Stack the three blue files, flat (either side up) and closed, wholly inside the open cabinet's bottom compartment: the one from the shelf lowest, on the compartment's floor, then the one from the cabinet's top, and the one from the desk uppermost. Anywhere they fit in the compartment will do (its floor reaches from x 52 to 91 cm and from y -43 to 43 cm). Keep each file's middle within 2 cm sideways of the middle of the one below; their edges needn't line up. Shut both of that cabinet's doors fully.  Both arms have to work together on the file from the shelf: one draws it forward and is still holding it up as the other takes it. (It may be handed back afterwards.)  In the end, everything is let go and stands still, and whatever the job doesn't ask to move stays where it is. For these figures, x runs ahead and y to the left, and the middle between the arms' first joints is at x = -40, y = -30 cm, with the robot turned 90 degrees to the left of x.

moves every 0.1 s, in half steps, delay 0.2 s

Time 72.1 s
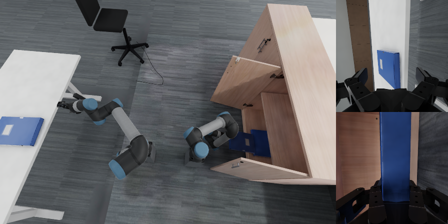C565 R685935372595526482474596502035 L314746366411546508545589496085

R511494505
R502484504
R496472504500500496490
R495468505
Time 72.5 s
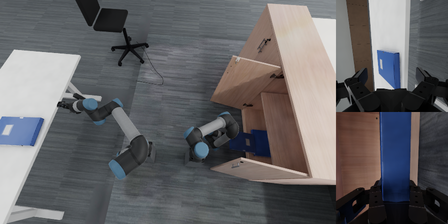C565 R687934372595526482474596502035 L314746366411546508545589496085

R495468505499500494490
R496466504499500494490
R496460504499500492490
R500468504499500494490
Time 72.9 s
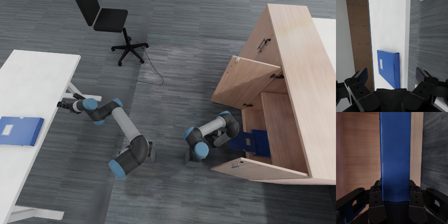C565 R685930372595524481476597502035 L314746366411546508545589496085

R500480504
R502492504
R502494504
R504494504
